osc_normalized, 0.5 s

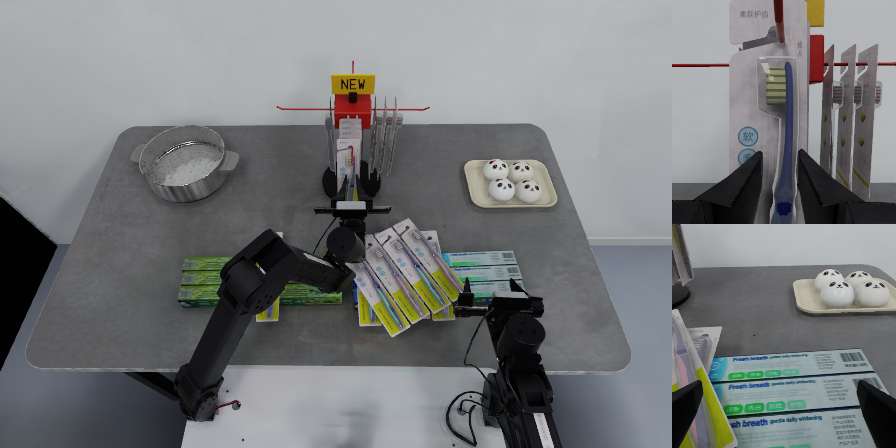R 239 -304 112, 97 -2 -26, -2 -100 -3, 92. L 459 -5 193, 97 1 24, 1 -100 0, 21. Camera -153 3 918, 56 3 -83, 2 -100 -2

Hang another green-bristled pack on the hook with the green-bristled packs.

[0.000, 0.000, 0.000, 0.000, 0.000, 0.000, -1.00, 0.004, -0.003, -0.003, 0.000, 0.000, 0.000, 1.00]
